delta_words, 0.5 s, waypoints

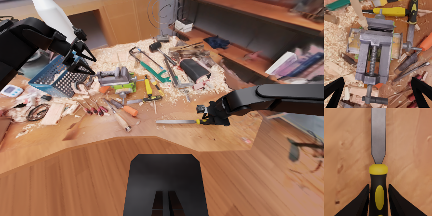R 205 428 181, -29 96 1, 1 0 100, 28. L -326 292 402, 51 85 14, 27 0 -96, 99. Base. Camera 465, 0 86 51, 100 0 0

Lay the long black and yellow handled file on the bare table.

R right 2 down 11 tipaway 0 close 28 L right 4 down 1 away 2 tipaway 0 B500500500
